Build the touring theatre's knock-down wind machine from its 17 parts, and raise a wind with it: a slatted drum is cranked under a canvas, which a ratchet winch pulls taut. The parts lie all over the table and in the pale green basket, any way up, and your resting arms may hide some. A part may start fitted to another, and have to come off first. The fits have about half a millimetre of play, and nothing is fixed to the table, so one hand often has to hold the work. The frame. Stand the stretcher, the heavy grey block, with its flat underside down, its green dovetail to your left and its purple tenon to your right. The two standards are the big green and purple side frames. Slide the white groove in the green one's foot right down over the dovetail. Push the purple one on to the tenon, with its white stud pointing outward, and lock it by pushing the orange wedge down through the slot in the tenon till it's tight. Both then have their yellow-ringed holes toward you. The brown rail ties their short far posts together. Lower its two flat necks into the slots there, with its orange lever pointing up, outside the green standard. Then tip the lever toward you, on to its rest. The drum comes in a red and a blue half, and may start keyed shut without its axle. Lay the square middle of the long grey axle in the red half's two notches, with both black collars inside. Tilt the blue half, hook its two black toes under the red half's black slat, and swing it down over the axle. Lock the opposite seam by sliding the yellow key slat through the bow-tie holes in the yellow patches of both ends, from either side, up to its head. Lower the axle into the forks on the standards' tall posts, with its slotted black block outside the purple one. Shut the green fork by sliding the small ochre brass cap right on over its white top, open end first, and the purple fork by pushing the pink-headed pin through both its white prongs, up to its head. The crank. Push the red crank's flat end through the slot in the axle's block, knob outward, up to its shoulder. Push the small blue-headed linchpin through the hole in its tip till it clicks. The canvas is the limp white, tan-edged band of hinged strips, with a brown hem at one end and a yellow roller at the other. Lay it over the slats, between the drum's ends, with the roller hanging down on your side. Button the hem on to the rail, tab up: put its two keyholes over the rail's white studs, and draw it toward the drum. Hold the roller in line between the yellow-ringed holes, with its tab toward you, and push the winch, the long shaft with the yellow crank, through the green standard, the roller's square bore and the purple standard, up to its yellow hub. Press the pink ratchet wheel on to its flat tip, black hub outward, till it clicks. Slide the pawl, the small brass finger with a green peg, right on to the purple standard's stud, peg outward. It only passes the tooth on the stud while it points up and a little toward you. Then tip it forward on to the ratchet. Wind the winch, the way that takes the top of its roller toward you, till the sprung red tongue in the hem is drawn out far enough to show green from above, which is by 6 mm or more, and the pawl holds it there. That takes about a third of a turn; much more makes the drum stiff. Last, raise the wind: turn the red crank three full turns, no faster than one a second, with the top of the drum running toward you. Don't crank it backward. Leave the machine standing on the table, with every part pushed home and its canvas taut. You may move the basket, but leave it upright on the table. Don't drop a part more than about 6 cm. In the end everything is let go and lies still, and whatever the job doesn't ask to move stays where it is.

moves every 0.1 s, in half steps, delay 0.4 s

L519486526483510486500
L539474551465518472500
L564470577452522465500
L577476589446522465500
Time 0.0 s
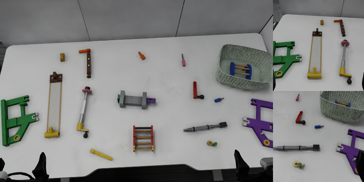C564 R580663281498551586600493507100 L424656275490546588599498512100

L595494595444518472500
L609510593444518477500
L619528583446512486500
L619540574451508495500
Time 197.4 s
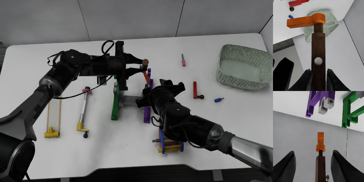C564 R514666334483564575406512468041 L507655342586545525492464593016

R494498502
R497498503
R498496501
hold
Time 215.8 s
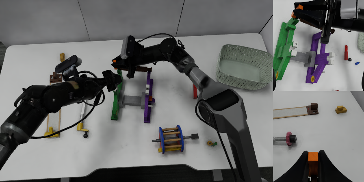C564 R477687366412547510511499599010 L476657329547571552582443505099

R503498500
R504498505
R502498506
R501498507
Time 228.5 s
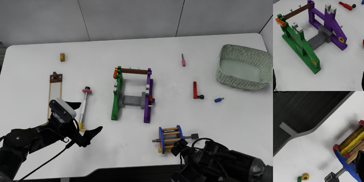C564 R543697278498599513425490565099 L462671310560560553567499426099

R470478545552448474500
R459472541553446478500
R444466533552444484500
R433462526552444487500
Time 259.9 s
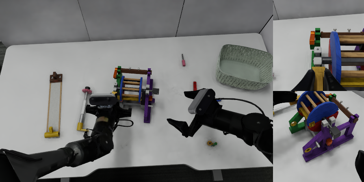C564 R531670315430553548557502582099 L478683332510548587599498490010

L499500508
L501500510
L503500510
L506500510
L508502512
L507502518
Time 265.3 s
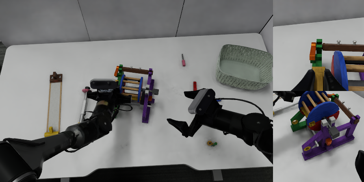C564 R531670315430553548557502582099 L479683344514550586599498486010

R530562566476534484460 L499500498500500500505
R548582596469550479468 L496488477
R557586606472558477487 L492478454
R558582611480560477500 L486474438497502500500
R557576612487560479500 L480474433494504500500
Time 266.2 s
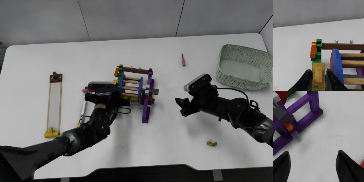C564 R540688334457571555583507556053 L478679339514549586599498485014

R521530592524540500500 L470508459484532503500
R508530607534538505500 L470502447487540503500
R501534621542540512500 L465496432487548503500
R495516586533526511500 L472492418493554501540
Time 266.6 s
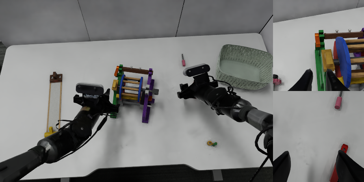C564 R549700351483574565597500526053 L471676333523556580596498473014

R492498546522512505500 L480486409499556498540
R491486521513502500500 L492478399502556496540
R492484512510498499500 L497476389505556496540
R492486509507498499500 L505486417503540497538
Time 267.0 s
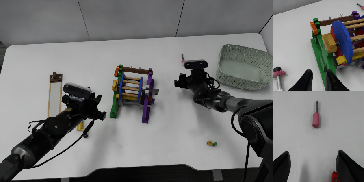C564 R552709369498563577600501501053 L464675326539562568587498451029

R494488508507498499500 L511498448500524497520
R494490508 L512502474499510496505
R497494505 L507504484499504496500
R497496503 L507504484498504494500
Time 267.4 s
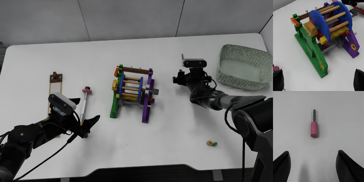C564 R552709370499561579600501500053 L461670313557560557571500429094

L508502485498504494500
L508500488
L505498493
hold
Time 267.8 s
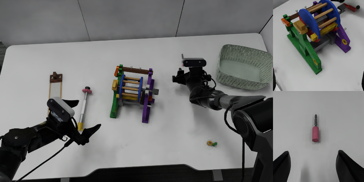C564 R551708371499559581600501501053 L461671311558560555568501427099

hold
hold
hold
R501514520500502500482
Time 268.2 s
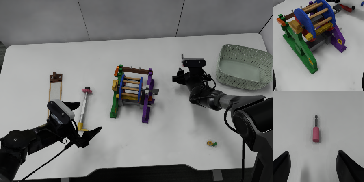C564 R551708371499559581600501501053 L462671310560559554567499426099

R503526540500502500482
R505534551500502500491
R508536549
R509526535
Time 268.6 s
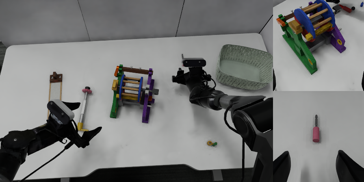C564 R551708372499559581600501501043 L462671310561559554567498426099

R508524528
R505522525
R507522523
R507522520
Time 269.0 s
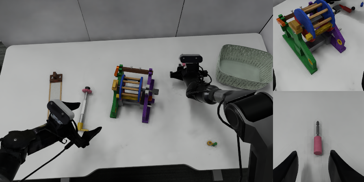C564 R550712379499558582600500501035 L462671310561559554567498426099

R506520516
R506516513
R506514510
R508514512
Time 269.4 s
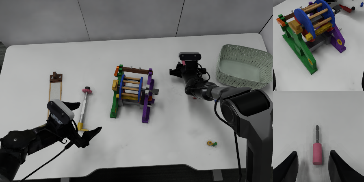C564 R550716384499558582600501500035 L462671310561559554567498426099

R508514512
R507512508
R505508503
R506506500
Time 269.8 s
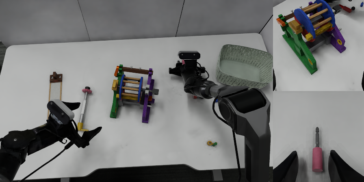C564 R550718387499558582600501500035 L462671310561559554567498426099

R506506500
R507506499
R507506499
R507504499
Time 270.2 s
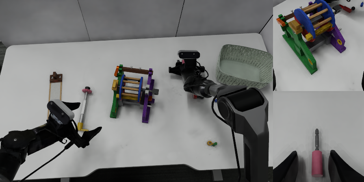C564 R550718388499558582600502500035 L462671310561559554567498426099

R504502499499502498466
R502502499499502498466
R500500500500502500481
R500500500498502501490
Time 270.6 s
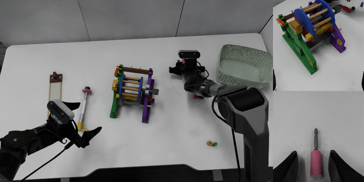C564 R551719388499558581600501500035 L462671310561559554567498426099

R500500500498502501490
R499500498498500501490
hold
hold
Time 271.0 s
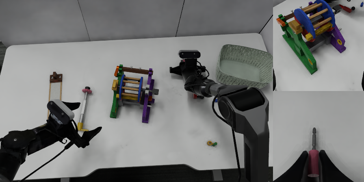C564 R551719388500559581600500500011 L462671310561559554567498426099

hold
hold
R496472498
R492442497501500502490
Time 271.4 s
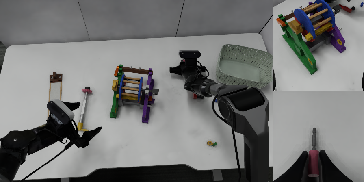C564 R551719388500559581600501499011 L462671310561559554567498426099

R475402487508502509490
R459374477516504515490
R442366460520502523490
R436366450521502527490
R430384437520506533490
R425398428520508538490
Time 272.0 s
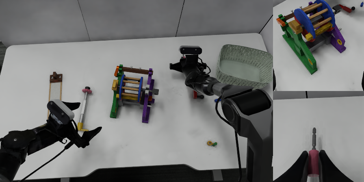C564 R549710387499558582600504499011 L462671310561559554567498426099

R413426411515510545490
R407444401513512549490
R411454387512512553490
R418456380511512556490
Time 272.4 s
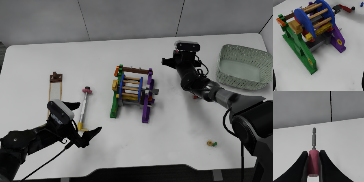C564 R537689379491548587598519500011 L462671310561559554567498426099

R432456371510510560490
R442454368511510562490
R456460366508508562490
R466468368508508562490
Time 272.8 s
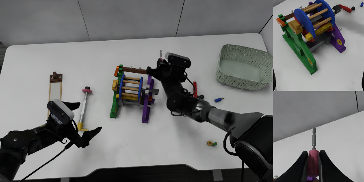C564 R518679360482538591588548498011 L462671310561559554567498426099

R479510384500506552490
R486548398494506542490
R495580420491506529490
R500602439490506519490
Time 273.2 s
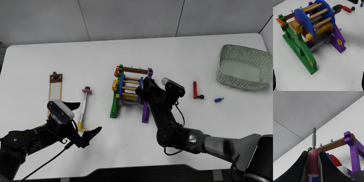C564 R508673340475528592570572497011 L462671310561559554567498426099

R510574481494504511490
R516538515500504506490
R514508522
R507500515
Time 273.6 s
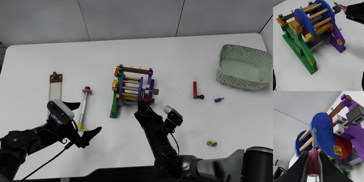C564 R504681323471526592552585493011 L462671310561559554567498426099

R505498506
R505498503
R505498503
R505498503
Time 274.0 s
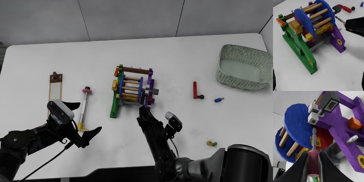C564 R505689323471528592548587489011 L462671310561559554567498426099

R504498502
R504500502
hold
hold
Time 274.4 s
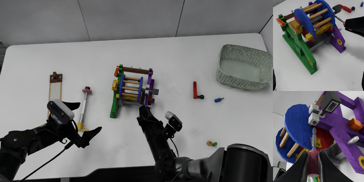C564 R505688323471527592548587490011 L462671310561559554567498426099

hold
hold
hold
R501500504
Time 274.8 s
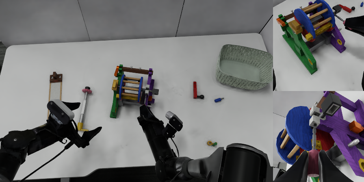C564 R506688324471526592548587490011 L462671310561559554567498426099

R503500510
R503500513
R502502511
R499502508
R501502510
R502500511
R502500514
R502500517
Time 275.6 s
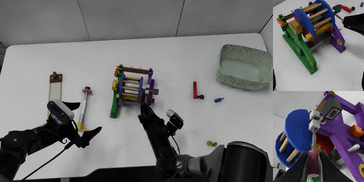C564 R506688326471525592549587491011 L462671310561559554567498426099

R501498520
R502498517
R500498518
R501498520
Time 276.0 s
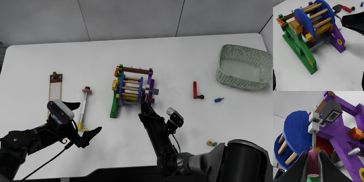C564 R507688327471526592550586492011 L462671310561559554567498426099

R501498520
R501498520
R503498521
R501498520
